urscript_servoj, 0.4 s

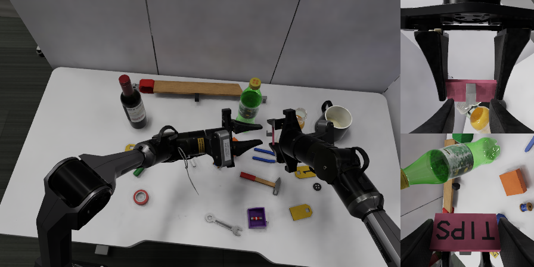R joints 20 85 -61 18 28 75, 373 -144 247, 61 39 -69, -69 -18 -71, 53. L joints -35 117 -69 53 -54 10, 365 -101 243, 28 -96 -4, -69 -17 -70, 32. Camera -4 -7 938, 46 5 -89, 12 -99 0
servoj([0.3513, 1.4816, -1.0584, 0.3173, 0.4839, 1.3113]) # right
rq_move(119) # right
servoj([-0.6042, 2.0352, -1.2090, 0.9218, -0.9407, 0.1732]) # left
rq_move(174) # left

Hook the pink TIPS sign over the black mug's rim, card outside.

rq_move(148) # right
servoj([-0.5670, 1.9825, -1.1283, 0.9425, -0.9822, 0.1887]) # left
rq_move(172) # left
